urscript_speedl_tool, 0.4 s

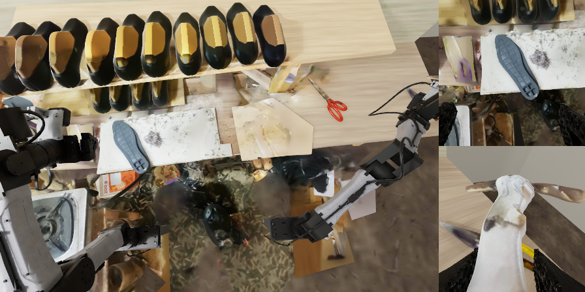R 857 788 439, 77 33 54, 63 -38 -67, 47. L -385 562 183, -3 87 49, 100 1 5, 94. Camera 878, 0 96 30, 100 0 0

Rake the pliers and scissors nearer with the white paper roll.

speedl(in_tool([-0.051, -0.014, 0.013, 0.24, -0.16, 0.60]), a=5) # right
rq_move(242) # right
speedl(in_tool([0.000, 0.000, 0.000, 0.00, 0.00, 0.00]), a=5) # left
rq_move(0) # left
